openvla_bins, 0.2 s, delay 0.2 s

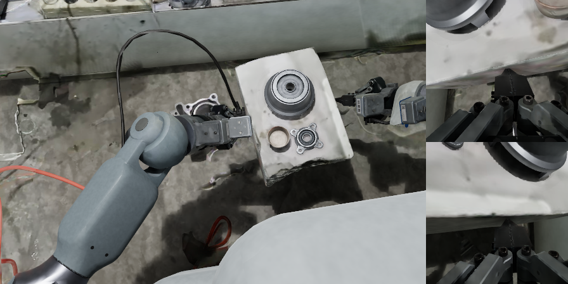R 275 -95 1027, -60 -9 80, -16 -96 -23, 0. L 77 -44 1029, 57 -14 81, 13 99 8, 0. Camera 1184, 0 -25 -97

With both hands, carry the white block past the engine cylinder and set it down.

131 132 152 128 131 130 0 135 131 150 129 127 127 0
